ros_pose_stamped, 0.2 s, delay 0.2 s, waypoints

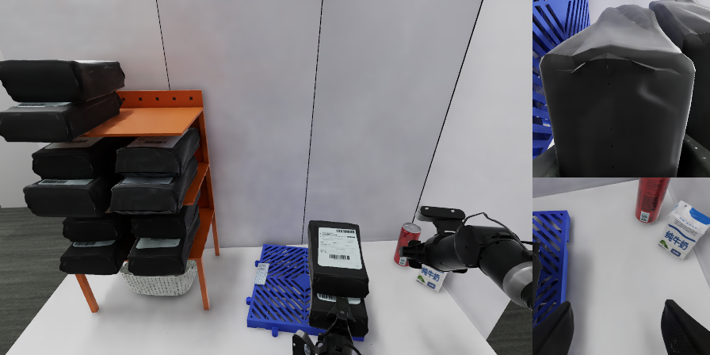R 356 -380 252, 66 -14 -73, -20 -98 1, 56. L 321 -196 125, 94 -33 -7, 6 -2 100, 57. Camera -90 -22 683, 89 -2 -45, -3 -100 -1
right_pose: {position: {x: 0.3560, y: -0.3799, z: 0.2519}, orientation: {x: 0.926, y: -0.093, z: 0.363, w: 0.041}}
right_gripper: {position: 0.0556}
left_pose: {position: {x: 0.3207, y: -0.1961, z: 0.1249}, orientation: {x: 0.594, y: 0.424, z: 0.394, w: 0.559}}
left_gripper: {position: 0.0566}

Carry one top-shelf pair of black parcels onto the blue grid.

right_pose: {position: {x: 0.3568, y: -0.3805, z: 0.2529}, orientation: {x: 0.926, y: -0.091, z: 0.365, w: 0.038}}
right_gripper: {position: 0.0549}
left_pose: {position: {x: 0.3165, y: -0.2040, z: 0.1009}, orientation: {x: 0.604, y: 0.435, z: 0.394, w: 0.540}}
left_gripper: {position: 0.0171}
